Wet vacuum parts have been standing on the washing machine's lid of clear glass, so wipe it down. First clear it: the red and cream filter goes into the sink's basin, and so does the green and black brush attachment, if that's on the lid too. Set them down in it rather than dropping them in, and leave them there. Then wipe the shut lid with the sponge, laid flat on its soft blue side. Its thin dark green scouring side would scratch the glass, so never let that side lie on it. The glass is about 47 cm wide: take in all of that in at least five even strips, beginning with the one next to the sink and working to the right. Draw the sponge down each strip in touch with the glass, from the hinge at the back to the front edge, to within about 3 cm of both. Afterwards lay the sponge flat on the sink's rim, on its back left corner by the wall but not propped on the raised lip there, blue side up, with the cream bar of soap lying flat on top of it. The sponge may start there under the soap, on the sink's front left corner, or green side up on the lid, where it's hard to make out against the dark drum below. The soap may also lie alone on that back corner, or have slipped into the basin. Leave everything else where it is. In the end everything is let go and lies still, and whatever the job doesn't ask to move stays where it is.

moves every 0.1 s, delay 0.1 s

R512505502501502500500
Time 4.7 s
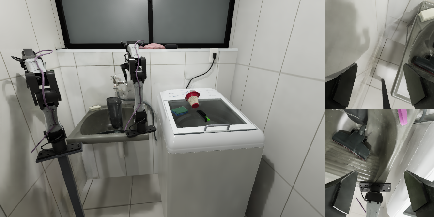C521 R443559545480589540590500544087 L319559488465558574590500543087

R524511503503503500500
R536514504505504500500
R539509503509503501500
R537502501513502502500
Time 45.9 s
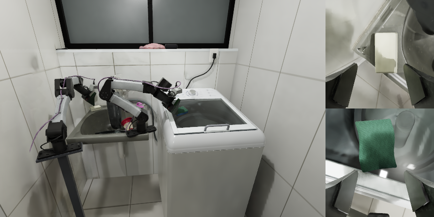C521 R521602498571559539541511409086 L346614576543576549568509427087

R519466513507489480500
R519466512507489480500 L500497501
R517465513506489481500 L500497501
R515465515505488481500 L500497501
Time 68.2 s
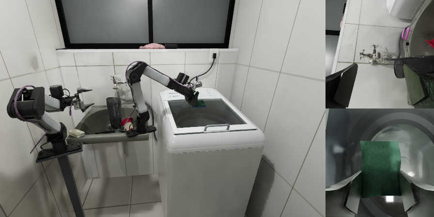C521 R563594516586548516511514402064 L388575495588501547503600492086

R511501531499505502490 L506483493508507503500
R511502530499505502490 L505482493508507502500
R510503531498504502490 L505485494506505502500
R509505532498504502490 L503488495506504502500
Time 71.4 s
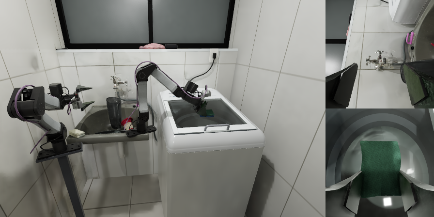C521 R575606496586550508501514401064 L389571493591501541500600499086

R480548452497496515490
R482547455498496514490
R484546459499495513490
R485545462500495513490
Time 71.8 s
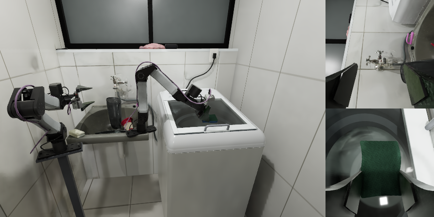C521 R576608481586551506499513401064 L389571493591501541500600499086

R486544464501495513490
R492529476500495508490
R497516488500494503490
R500506498500494500490
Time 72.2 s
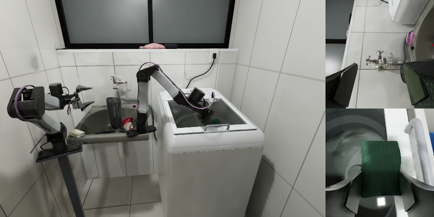C521 R577610471586551508501514401064 L389571493591501541500600499086

R503502501500493498490
R502495503500494499490
R502489505500495499490
R502486505500496499490
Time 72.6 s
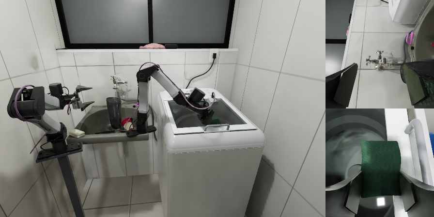C521 R577609470586551509503514401064 L389571493591501541500600499086

R500486505500496499490
R498486505500496499490
R498484505499496499490
R498483506499496498490
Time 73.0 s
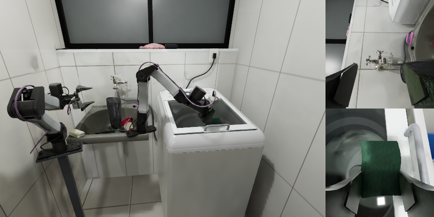C521 R578607470585551510502514401064 L389571493591501541500600499086

R499484507499496498490
R498485507499497499490
R499488505500497499490
R499490503
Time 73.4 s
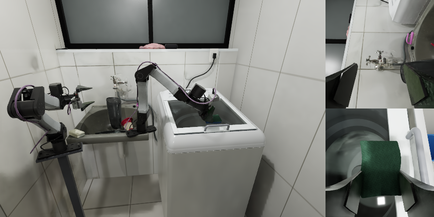C521 R577604472585551511504514401064 L389571493591501541500600499086

R499493502
R499494502
R500493502499498498490
R500493501499498498490
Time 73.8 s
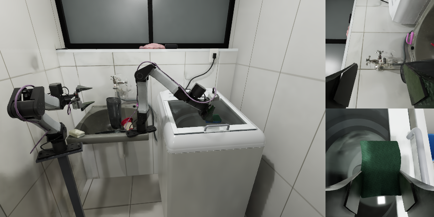C521 R577603472585551511504514401064 L389571493591501541500600499086

R500495501
R500497502
hold
hold
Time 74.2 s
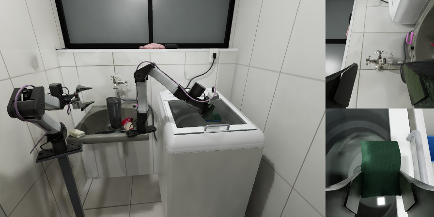C521 R577602472586550511505514401064 L389571493591501541500600499086

hold
hold
hold
R503498514
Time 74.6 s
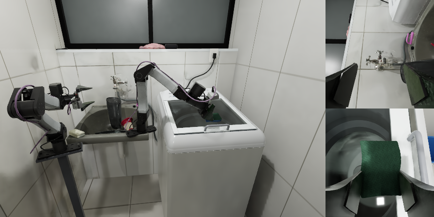C521 R577602472586550512506514401064 L389571493591501541500600499086

R507496529
R508495535
R509496535501504501490
R509499530501507502490
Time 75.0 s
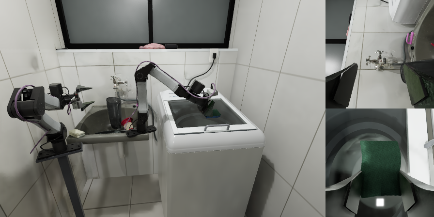C521 R579599484586548518513513402064 L389571493591501541500600499086

R509502525501508503490
R509505527501509503490
R510510527501509504490
R510515525501509506490
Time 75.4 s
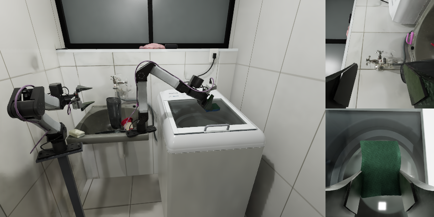C521 R582593496587546519515512402064 L389571493591501541500600499086

R510516527501509506490
R511515528501509506490
R510515526500509505490
R511515528500509505490
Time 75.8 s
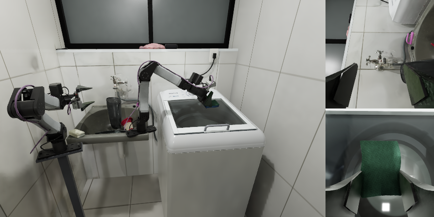C521 R584592509587546519515513402064 L389571493591501541500600499086

R511515527500509505490
R511516525500509505490
R510516527500509505490
R511517528499509506490
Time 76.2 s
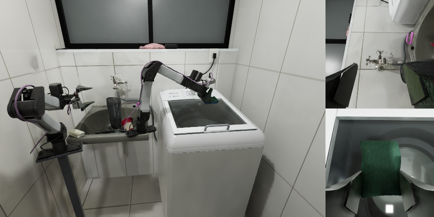C521 R587590522587546519515514402064 L389571493591501541500600499086

R511517526499509505490
R510518528499509505490
R509520528498509506490
R509521526498509506490
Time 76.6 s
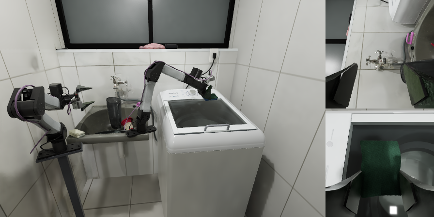C521 R590587534587546519514515402064 L389571493591501541500600499086

R506526529498509505490
R502531529498509505490
R502532524498509505490
R502540513497508505490
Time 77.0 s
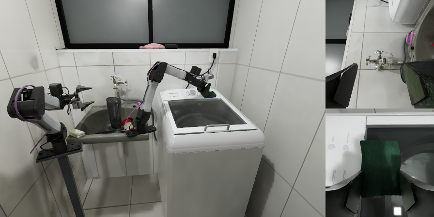C521 R591587547586546519514515402064 L389571493591501541500600499086

R504546500497509504490
R501556490495508507490
R495565488493507511490
R491573487491506514490
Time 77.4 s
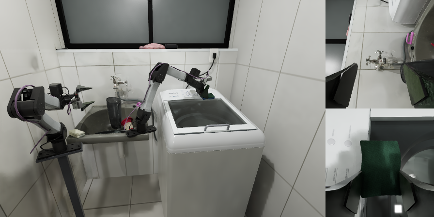C521 R590593550585550518512513402064 L389571493591501541500600499086

R492563488492506512490
R494556474492507510490
R496550461491509509490
R497552447492509509490
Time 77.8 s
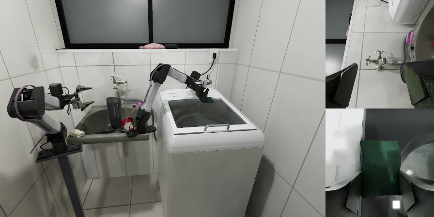C521 R589599550583553516512512401064 L389571493591501541500600499086

R497552436492508510490
R496552440491507512490
R494554443491506513490
R491553448492504513490
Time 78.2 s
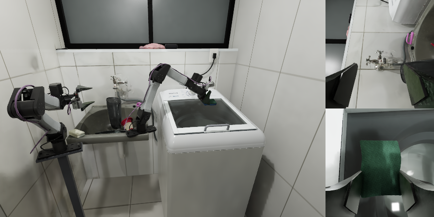C521 R591600540585551513508513401064 L389571493591501541500600499086

R490553442493503513490
R489552449492503513490
R489553449493503513490
R488552450494502513490
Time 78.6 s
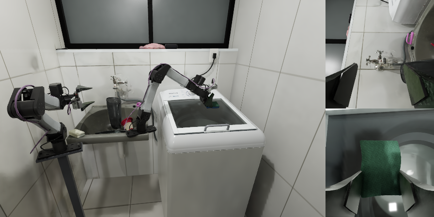C521 R593602528585552512506513401064 L389571493591501541500600499086

R488553443494502513490
R487552450493503514490
R487552452494503514490
R485552453495502514490
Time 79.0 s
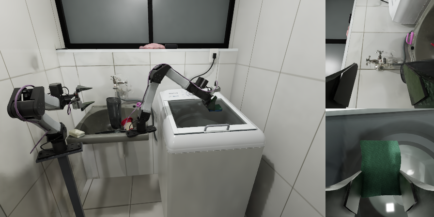C521 R595604516585552512506513401064 L389571493591501541500600499086

R486553445496503514490
R485552451495504514490
R484552453495504514490
R483552455496502514490
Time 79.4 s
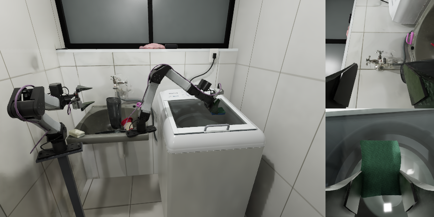C521 R597605506585552512505513401064 L389571493591501541500600499086

R484552448497503514490
R483552454497504514490
R483552456497504514490
R484551458498502514490
